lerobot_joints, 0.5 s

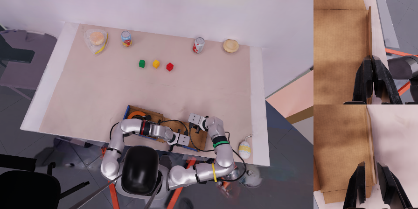R joints -91 -90 100 3 47 12 57, 284 -233 66, 17 37 -91, 96 -28 6, 18. L joints -91 8 -82 7 -74 44 -12, 174 -172 37, -15 -60 -79, -98 18 6, 2. Camera 2 -39 1057, 36 2 -93, 10 -99 2
{"right_j1.pos": -90.7, "right_j2.pos": -89.6, "right_j3.pos": 99.8, "right_j4.pos": 3.1, "right_j5.pos": 47.0, "right_j6.pos": 12.2, "right_j7.pos": 57.3, "right_grip.pos": 21, "left_j1.pos": -91.0, "left_j2.pos": 8.5, "left_j3.pos": -81.7, "left_j4.pos": 6.8, "left_j5.pos": -74.3, "left_j6.pos": 44.0, "left_j7.pos": -12.1, "left_grip.pos": 3}

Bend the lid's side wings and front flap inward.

{"right_j1.pos": -77.2, "right_j2.pos": -97.1, "right_j3.pos": 102.7, "right_j4.pos": 18.6, "right_j5.pos": 60.1, "right_j6.pos": -10.9, "right_j7.pos": 60.7, "right_grip.pos": 12, "left_j1.pos": -91.0, "left_j2.pos": 8.5, "left_j3.pos": -81.7, "left_j4.pos": 6.8, "left_j5.pos": -74.3, "left_j6.pos": 44.0, "left_j7.pos": -12.1, "left_grip.pos": 0}
